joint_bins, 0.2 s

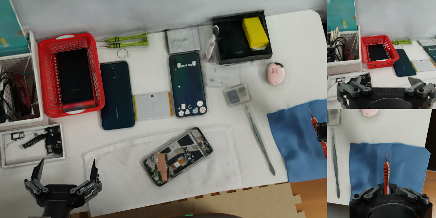R joints 23 18 -98 108 115 -35 33, 291 -354 38, 0 0 -100, 15 -99 0, 12. L joints 108 -78 -31 -124 -7 15 2, 311 203 110, 82 -13 -55, -16 -99 0, 104. Camera 118 33 1054, 28 -4 -96, -14 -99 0

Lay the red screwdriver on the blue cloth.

125 131 127 125 126 131 125 0 128 128 128 128 128 128 128 255
